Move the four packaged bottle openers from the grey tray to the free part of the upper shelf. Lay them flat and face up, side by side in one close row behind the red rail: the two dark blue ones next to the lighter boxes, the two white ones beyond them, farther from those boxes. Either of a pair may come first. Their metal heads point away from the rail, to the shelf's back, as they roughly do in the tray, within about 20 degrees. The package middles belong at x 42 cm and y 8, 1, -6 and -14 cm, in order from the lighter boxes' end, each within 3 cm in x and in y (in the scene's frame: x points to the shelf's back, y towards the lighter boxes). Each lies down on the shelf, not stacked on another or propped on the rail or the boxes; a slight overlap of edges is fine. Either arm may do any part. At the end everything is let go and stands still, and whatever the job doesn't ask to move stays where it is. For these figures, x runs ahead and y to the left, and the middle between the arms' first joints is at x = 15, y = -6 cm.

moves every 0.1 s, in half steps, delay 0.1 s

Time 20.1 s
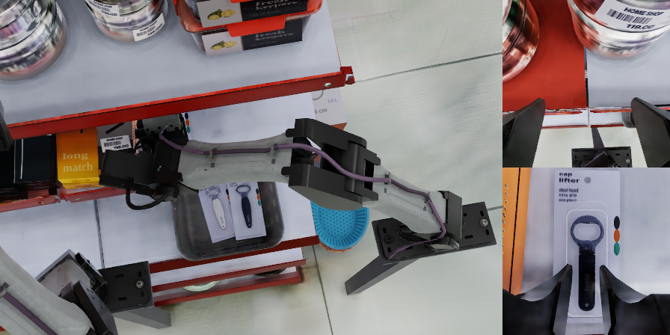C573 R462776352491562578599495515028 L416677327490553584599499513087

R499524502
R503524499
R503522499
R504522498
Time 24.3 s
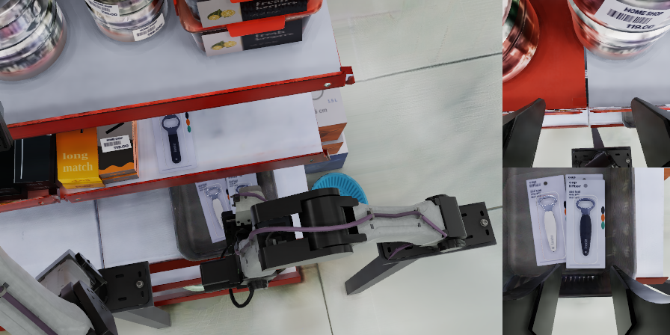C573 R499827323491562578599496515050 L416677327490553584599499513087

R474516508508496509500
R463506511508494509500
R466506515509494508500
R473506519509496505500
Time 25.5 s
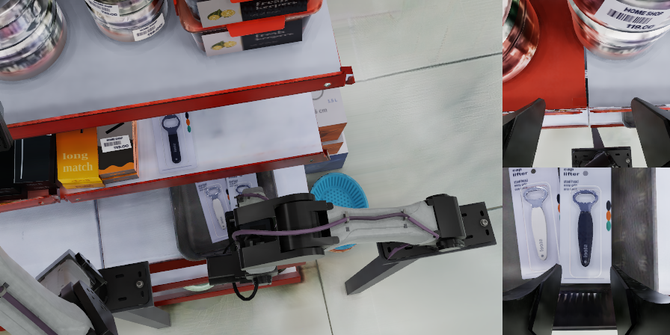C573 R499842327488562578599499515050 L416677327490553584599499513087

R480478507509496501500
R481476505509496501500
R481476505509496501500
R481476505509496501500
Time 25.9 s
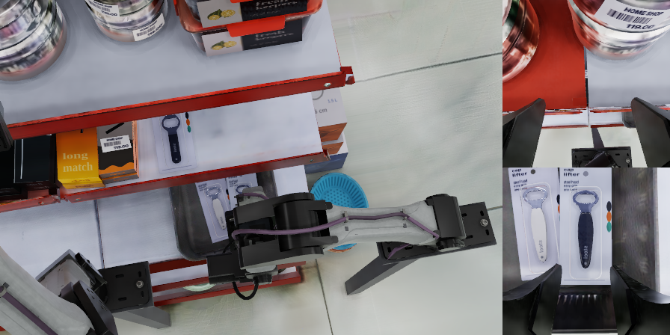C573 R499842327488562578599499516050 L416677327490553584599499513087

R483478506509496501500
R488480505507498500500
R492482502506498501500
R493486500
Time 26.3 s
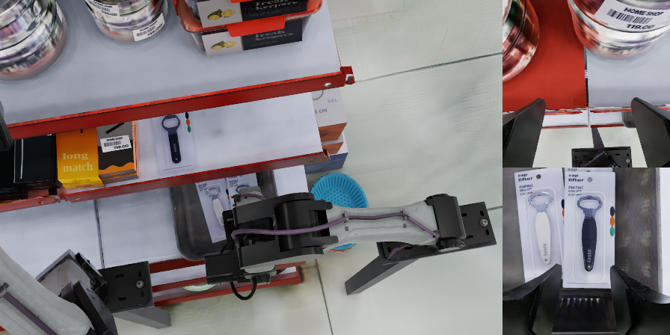C573 R498841328487560579599499517050 L416677327490553584599499513087

R494488499
R495490497
R495490497
R497492498
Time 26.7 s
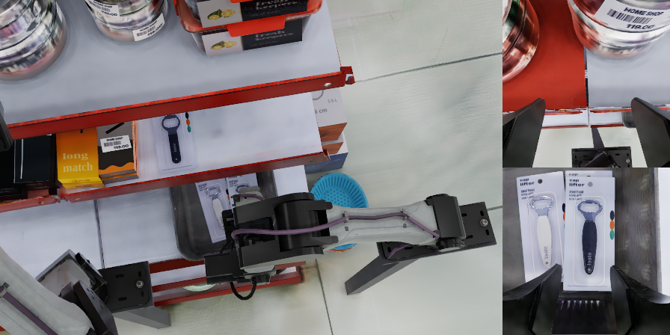C573 R497840329487558580599499517050 L416677327490553584599499513087

R498494499
hold
R505502499
R505502499
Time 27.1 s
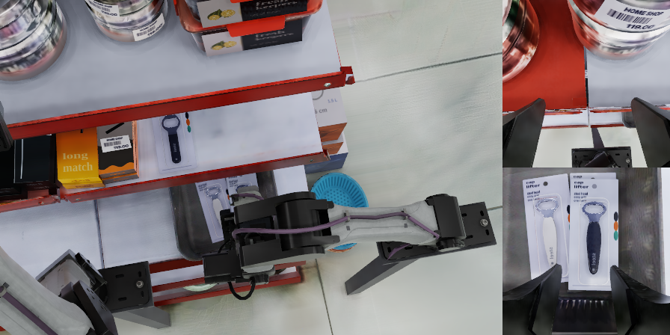C573 R496839328486558580599500517050 L416677327490553584599499513087

R504502500
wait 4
R509518505498500496500
R515534511494500494500
R511550518489498496500
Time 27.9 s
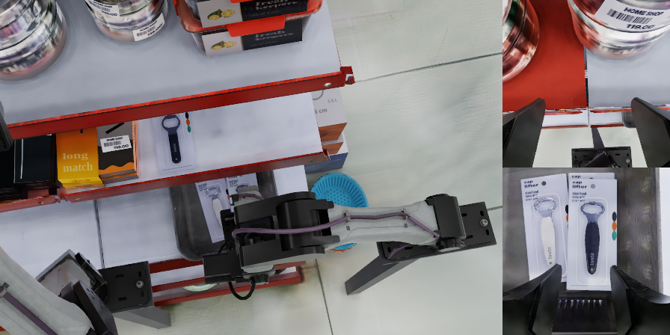C573 R497839329487558580598498518050 L416677327490553584599499513087

R507566525482500499500
R495572529478500501500
R482570527476498502500
R477554512481496505500
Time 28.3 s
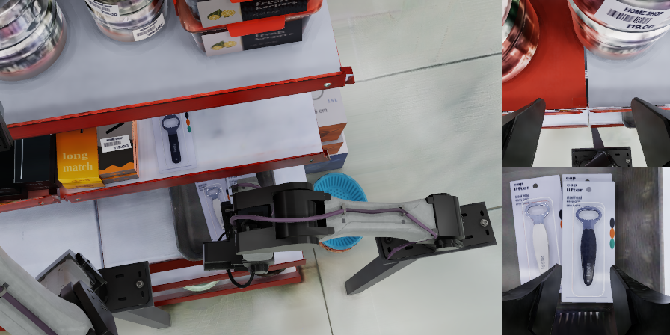C573 R497843333489562577599497516050 L416677327490553584599499513087

R473540498486494508500
R484534491489494507500
R493534492491496504500
R498532492491498504500
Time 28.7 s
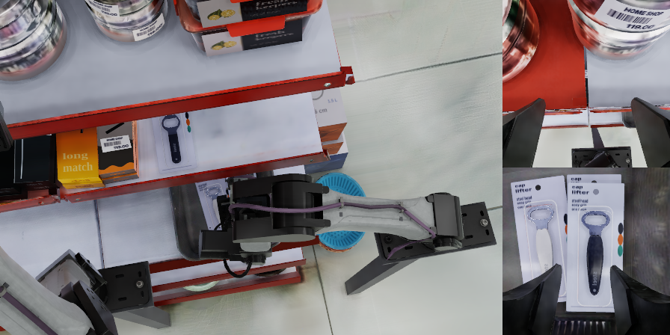C573 R494845335487565575598499518050 L416677327490553584599499513087

R500532493494498503500
R512538495494498499500
R521538496496500495500
R529534498497500494500
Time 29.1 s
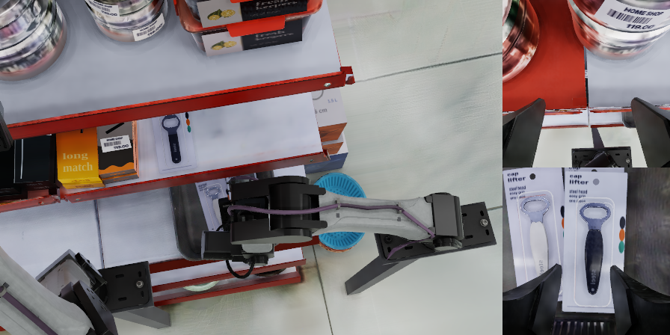C573 R496850334487567573598499519050 L416677327490553584599499513087

R534532501500500493500
R534528501500500493500
R536528502501502491500
R533524503501502491460
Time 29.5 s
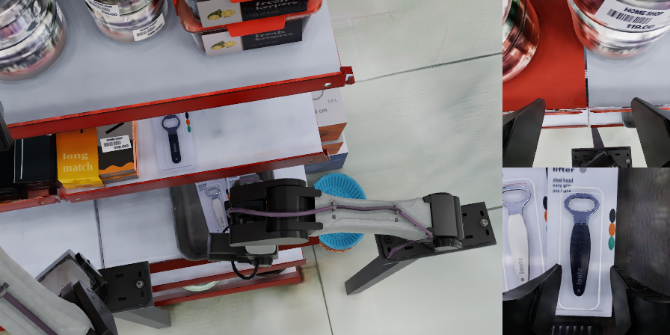C573 R499853334489568572598496519050 L416677327490553584599499513087

R531522502501502491460
R537522500499502490467
R542522499498500487484
R540522498498500487484
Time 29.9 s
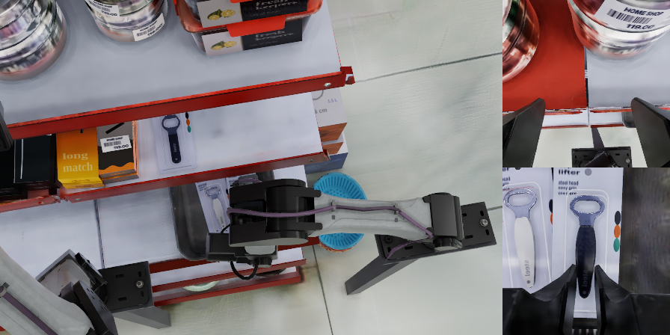C573 R498853334487567573598498519018 L416677327490553584599499513087

R540522498498502487484
R505496499497502498490
R470468499496500507490
R457456498497500512490
R444442498497500517490
R438438499497502517490
R442438501499502518490
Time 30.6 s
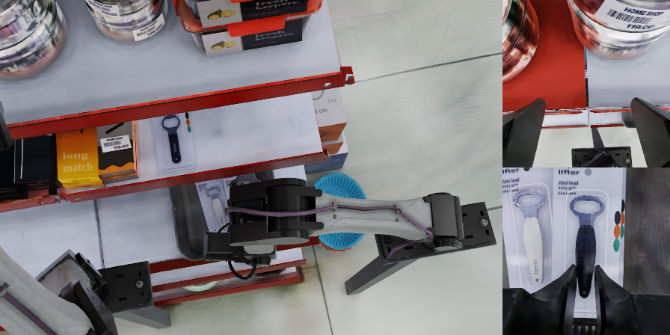C573 R495852334485568572598501519018 L416677327490553584599499513087

R463434500509502512490
R482428499518502508490
R499410490529504503490
R508396482535504499490
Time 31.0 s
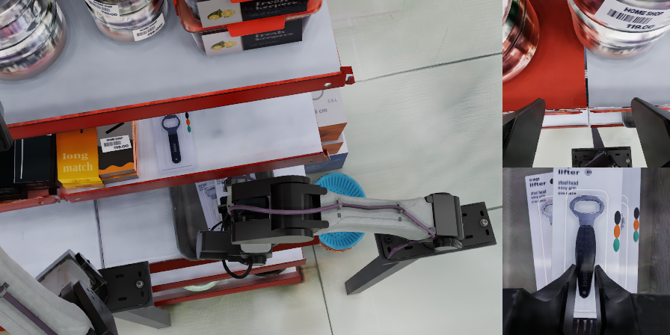C573 R491846333482566573598505519018 L416677327490553584599499513087

R516388472534504497490
R527386474532506493490
R528410491525508493490
R525436505519508495490
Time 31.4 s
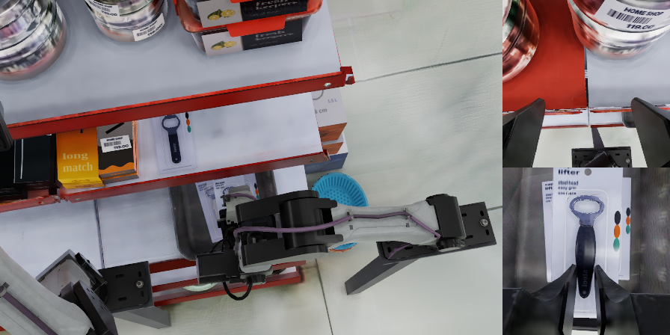C573 R492834326482557580598501521018 L416677327490553584599499513087

R523456513515506497490
R515462513513504498490
R509462512512504500490
R504462509512504500490
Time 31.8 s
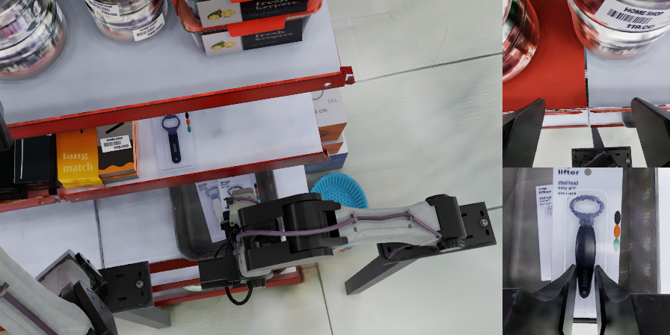C573 R494832327485555582598498519018 L416677327490553584599499513087

R500466507511502502490
R500476504506502501490
R502488501
R504498498
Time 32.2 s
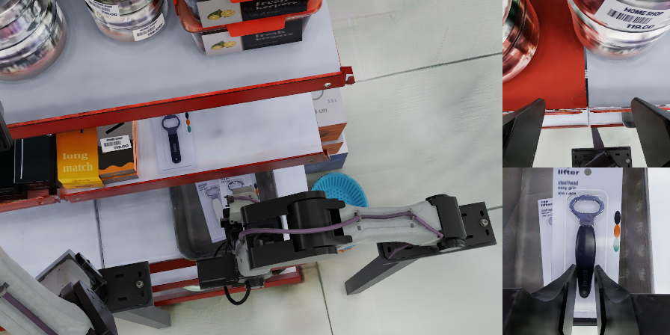C573 R494828329486551585599499517018 L416677327490553584599499513087

R504502498
R502504497
hold
hold
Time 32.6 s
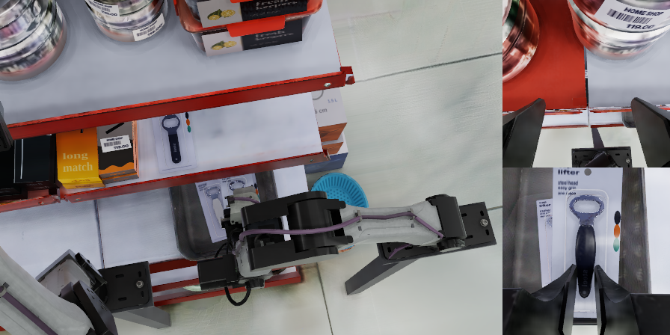C573 R495828328486551585598498517018 L416677327490553584599499513087

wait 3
R499484481499498502490
R500466463498498503490
R508438442497496505490
R513416429497498505490
R525400429497500501490
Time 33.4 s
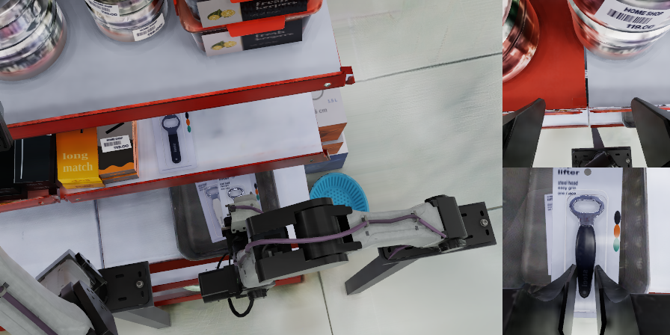C573 R494822322482551584598500520018 L416677327490553584599499513087

R536394433498502496490
R546388448498502492490
R551384456499504490490
R550378466499504490490
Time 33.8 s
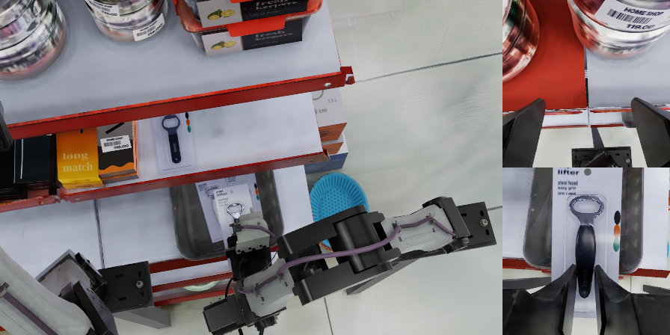C573 R496801309477551583597505524018 L416677327490553584599499513087

R550372473500504488490
R543366486500504488490
R537360496502504489490
R525366528502504489490
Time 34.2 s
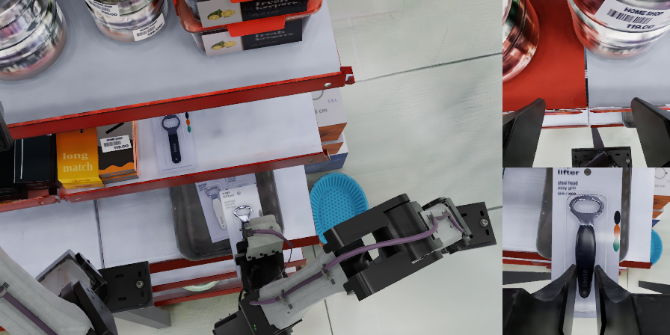C573 R500780305475550583597506525018 L416677327490553584599499513087

R516376556503504488490
R503412575503504488490
R488442592504504486490
R477464593505500487490
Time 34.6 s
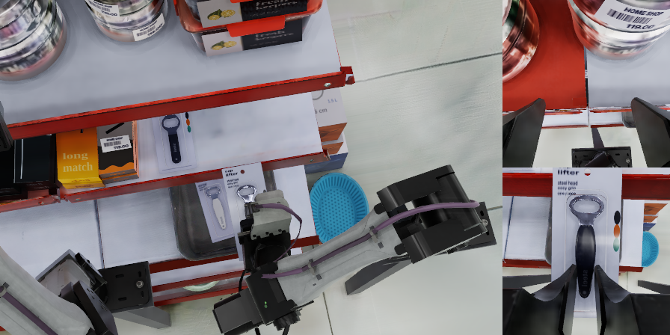C573 R501765311478551583597506522018 L416677327490553584599499513087

R476480562505496491490
R466486559502494497490
R459492567
R452492583499498502490
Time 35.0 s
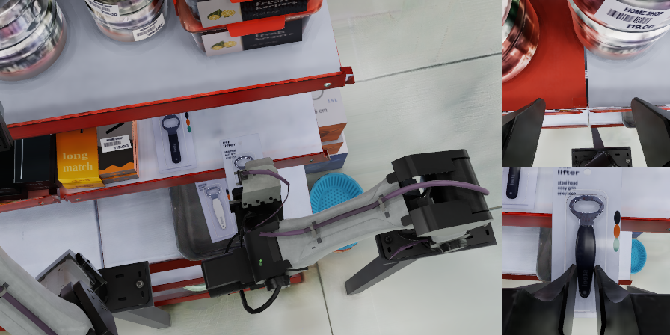C573 R499762323481551584598500522018 L416677327490553584599499513087

R457492567
R451492562500498504490
R448494562497496505490
R440494576497498505490
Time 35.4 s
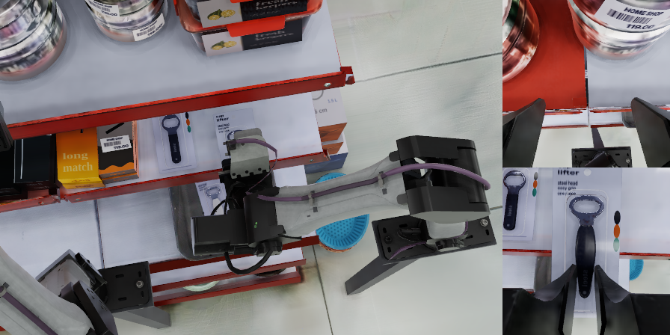C573 R495761335484551585598498520018 L416677327490553584599499513087

R447496564496500507490
R437498561493498508490
R427504562492496509490
R420508574491498508490
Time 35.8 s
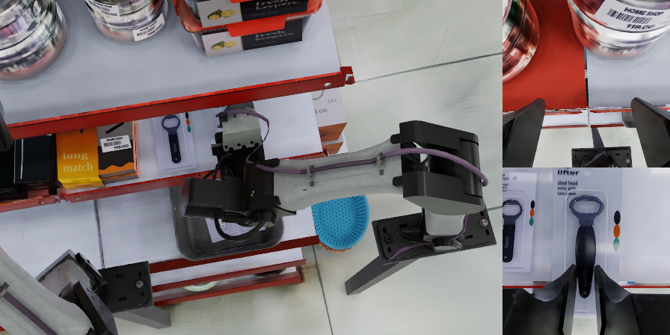C573 R492759346486551585598497518018 L416677327490553584599499513087

R434512563492498507490
R431534548487498506490
R428552537481496505490
R428556532480498507490
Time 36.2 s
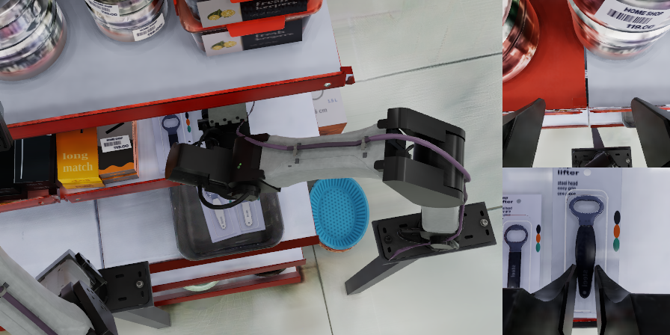C573 R488761354489553584599496515018 L416677327490553584599499513087

R445560519482498508490
R457556503483498509490
R459552495485496510490
R461546496487498511490
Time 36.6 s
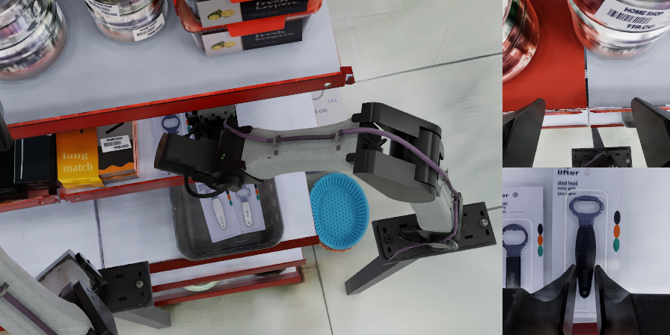C573 R485769356491559580599495515018 L416677327490553584599499513087

R464542498490498513490
R466540499492498514490
R468540500493500512490
R472546500492500509490
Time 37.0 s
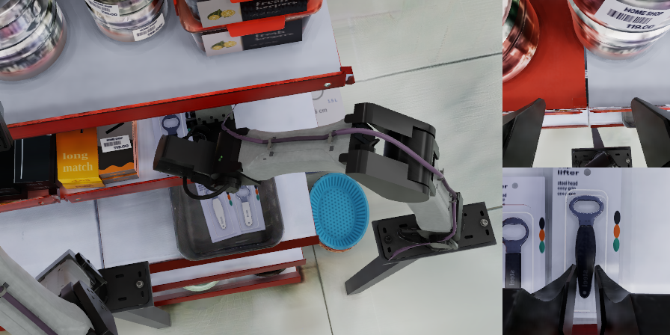C573 R484772355490561579599496516018 L416677327490553584599499513087

R474544501493500508490
R477542500493500508490
R478542501494500506490
R480542502493500505490
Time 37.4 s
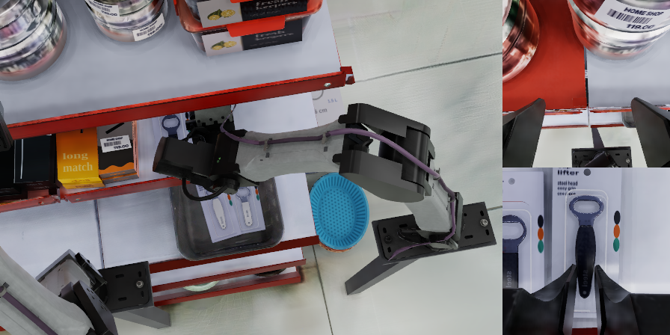C573 R483774355490561578599496516018 L416677327490553584599499513087

R481540501493500505514
R480536502494500506511
R479532500494498506509
R480532502494500506500
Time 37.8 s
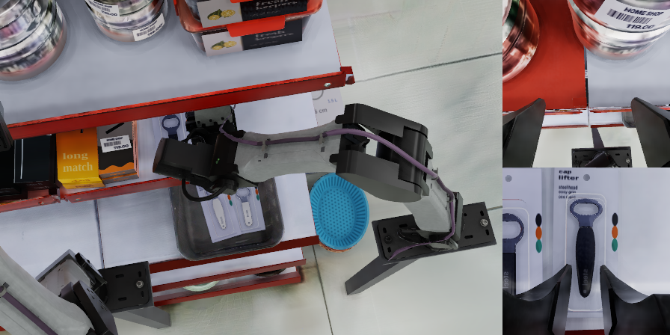C573 R484776355491562578599495515029 L416677327490553584599499513087

R480532502494500506500
R480532502494500506500
R481526501494498506500
R485524498493498505500
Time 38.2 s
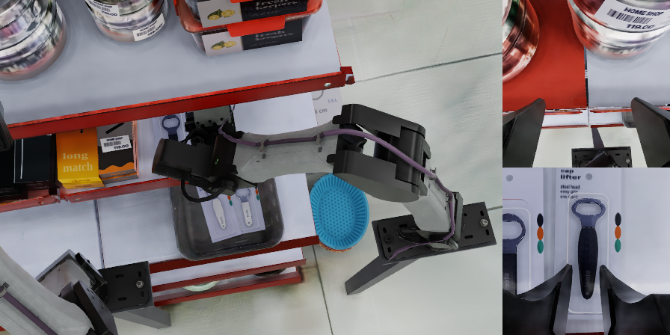C573 R483776355490561578599496515028 L416677327490553584599499513087

R490524497494498503500
R491524495493498500500
R493524496493498500500
R496524495493498500500
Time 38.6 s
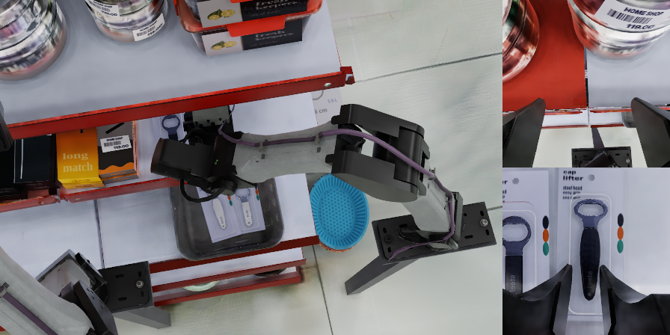C573 R482776355489561579599498515028 L416677327490553584599499513087

R495524497493498500500
R496522495493498500500
R498522496492498498500
R498522496492498498500
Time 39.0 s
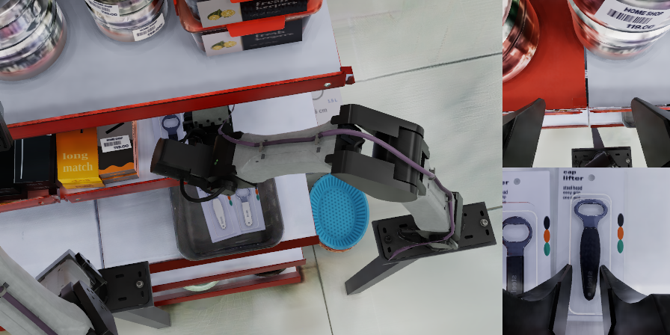C573 R481776355489561579599498515028 L416677327490553584599499513087

R496490500497500505500
R493458500503500511500
R492438493504500514522
R495420485504498514522
R505400459507498511513
R514384432509496505500
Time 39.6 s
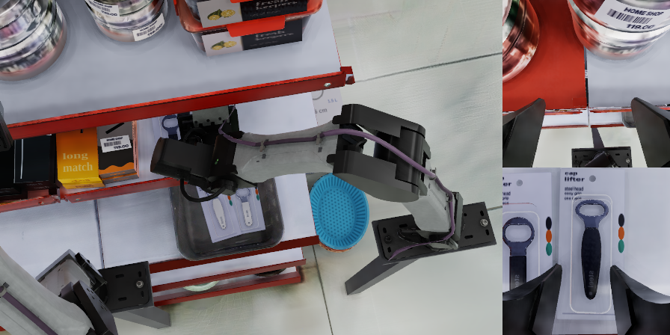C573 R480774354487561579599502515050 L416677327490553584599499513087

R521400411511496502500
R526422411512498500500
R533440420513504498500
R531446453512506500500
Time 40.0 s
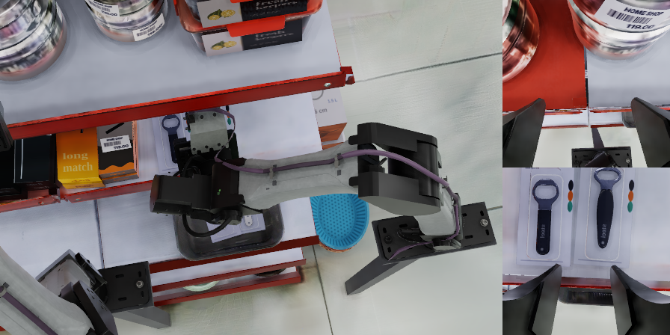C573 R481768337482561577598501521050 L416677327490553584599499513087

R526468467511506502500
R528498475512506500500
R530520469513504498500
R533526471513502494500
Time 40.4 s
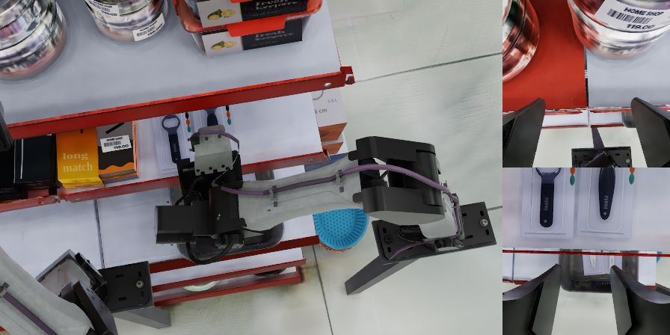C573 R481769330481560578598505520050 L416677327490553584599499513087

R533546482512500491500
R531554495513500494500
R525562501513500498500
R510546499511500502500
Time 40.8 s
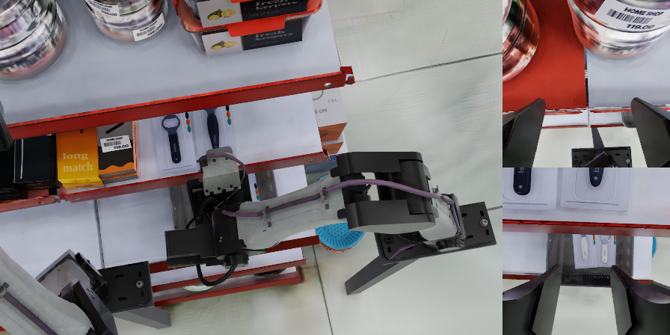C573 R486779326484561578598499520050 L416677327490553584599499513087

R500544496511498504500
R496546495510496506500
R501560494511496504500
R502548497510496503500
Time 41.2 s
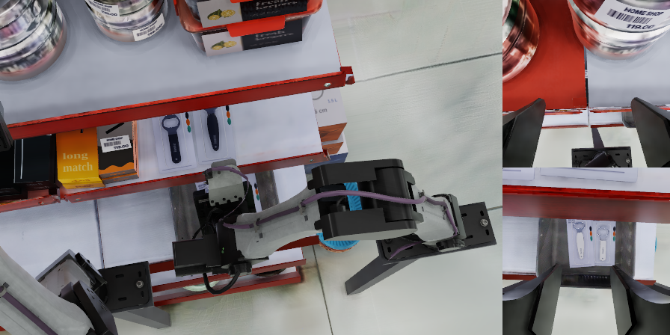C573 R488791325484561578598498521050 L416677327490553584599499513087

R496546495510496506500
R490548494509498508500
R489560491510496506500
R492544493511498504500
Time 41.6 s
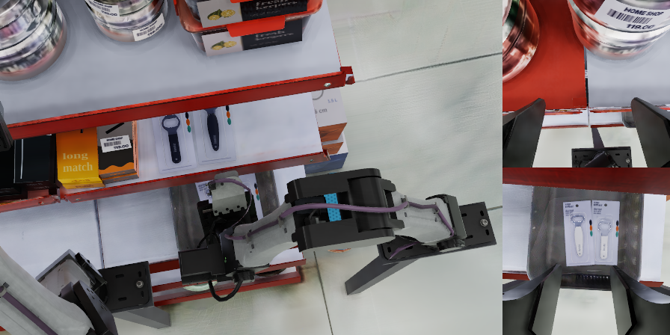C573 R488803323484561578597497523050 L416677327490553584599499513087

R486540492510496506500
R479540492511496509500
R474554489511496509500
R474538492511498509500
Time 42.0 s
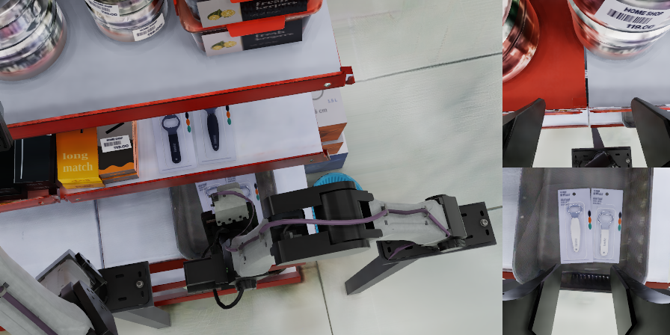C573 R489816322483560578597496524050 L416677327490553584599499513087

R469536498508496509500
R464536502508496509500
R460548505508494509500
R471540506509496505500
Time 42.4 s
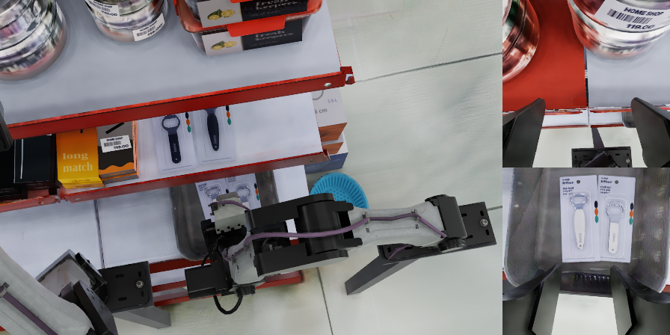C573 R487828320481560577597499525050 L416677327490553584599499513087

R474528517508494502500
R468514523505494503500
R464510526505494503500
R470510529504494500500
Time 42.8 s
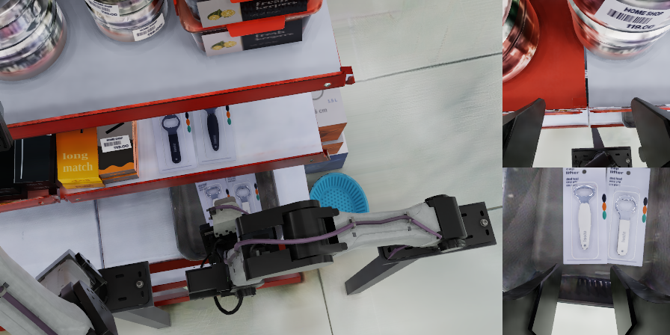C573 R486835321479560577596499527050 L416677327490553584599499513087

R474508524503494499500
R478506518503494499500
R478504515
R479504516
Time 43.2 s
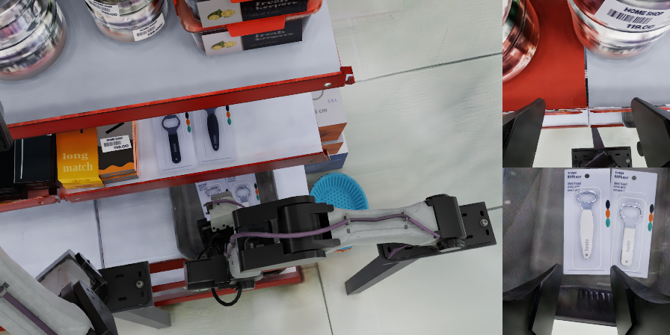C573 R484838324477560577596499529050 L416677327490553584599499513087

R481502517501496498500
R483502518
R483498513
R485494510
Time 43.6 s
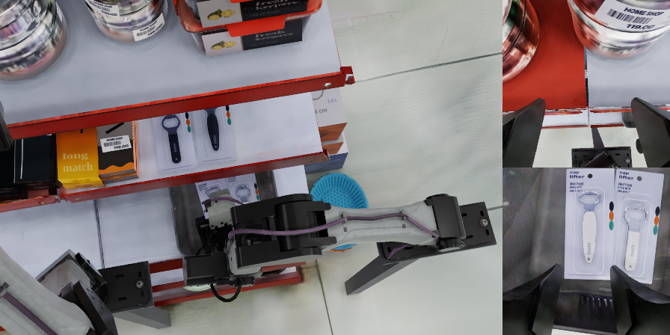C573 R483840325477561576595499530050 L416677327490553584599499513087

R487492506
R487490506
R489490507
R489490507
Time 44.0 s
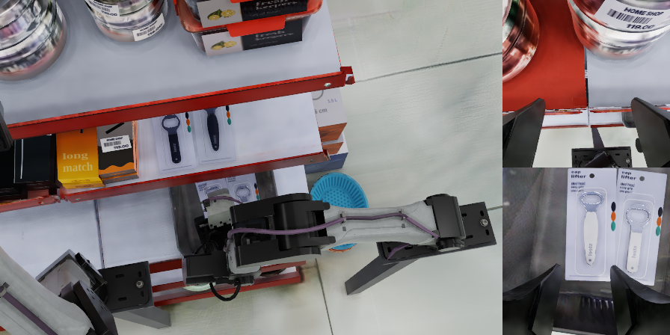C573 R482841325476561575595499531050 L416677327490553584599499513087

R493490508
R496492507
R500494507
R500492504
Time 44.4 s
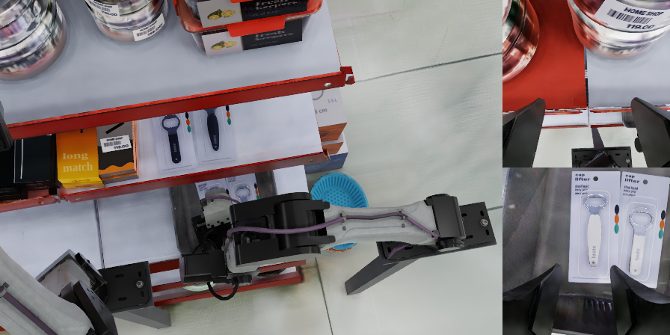C573 R481840326476561575595499531050 L416677327490553584599499513087

R498494503
R499494502
R499494502
R499494502
R499494502
R499494502
